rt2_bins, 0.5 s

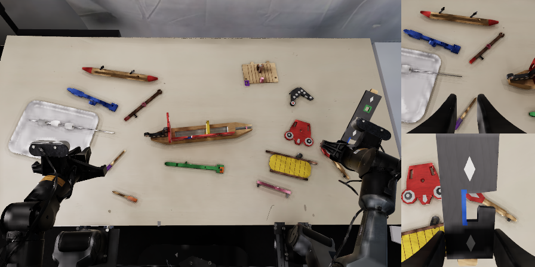R 227 -404 177, 37 -18 -91, -44 -90 -1, 43. L 212 277 241, 75 -9 -66, -6 -100 7, 16. Camera 7 2 933, 34 -2 -94, 0 -100 2

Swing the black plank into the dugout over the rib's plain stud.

0 128 128 128 128 128 128 255 108 93 125 123 111 85 212
